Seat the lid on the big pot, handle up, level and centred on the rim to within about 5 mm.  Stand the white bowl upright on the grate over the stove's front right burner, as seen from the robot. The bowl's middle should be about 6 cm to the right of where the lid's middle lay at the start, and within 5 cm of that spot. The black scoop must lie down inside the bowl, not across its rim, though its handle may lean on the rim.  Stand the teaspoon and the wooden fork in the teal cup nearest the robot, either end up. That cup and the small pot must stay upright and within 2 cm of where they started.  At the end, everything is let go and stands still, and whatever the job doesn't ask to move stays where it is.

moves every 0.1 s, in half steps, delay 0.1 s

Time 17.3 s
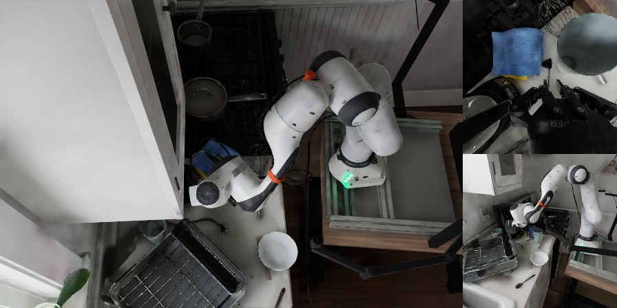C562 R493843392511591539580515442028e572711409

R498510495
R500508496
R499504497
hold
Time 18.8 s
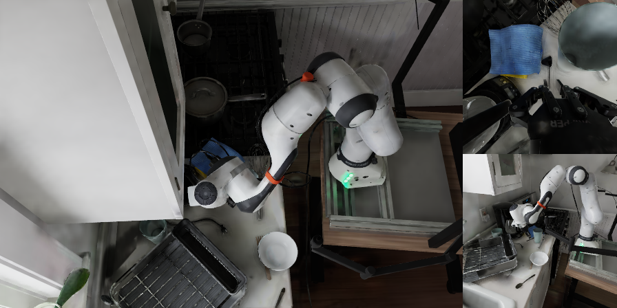C562 R492845392512592538578515440028e570712409

R514552531
R511546528
R506536522
R503524514
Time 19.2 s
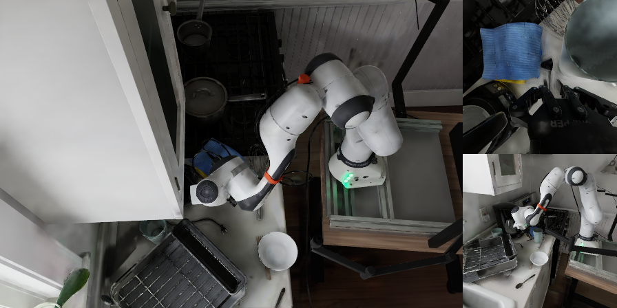C562 R494851395514592537578514439028e569714409

R501518509
R499514508
R499514508
R499512508
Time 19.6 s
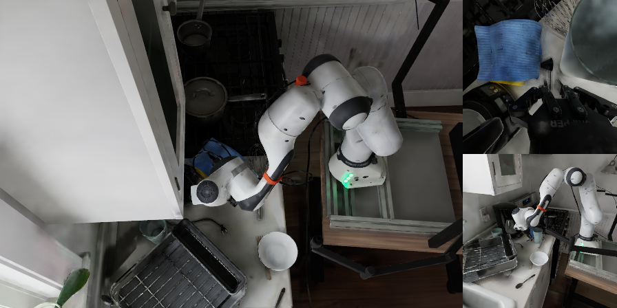C562 R494853395514592537578513439028e568714409

R499510508
R499506508503496503472
R498504510503496503472
R499504508503498503475
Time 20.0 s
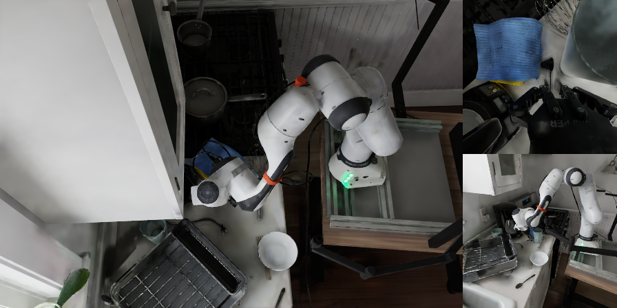C562 R494854396513592538578513440021e567715409

R502504505501500503484
R503502503502500501493
hold
hold
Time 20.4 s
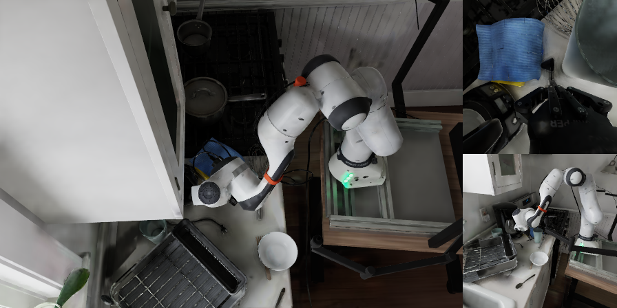C562 R494854396512591539579515440002e567715409

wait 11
R488490480
R471478463
R455462435498502499498
R438448416
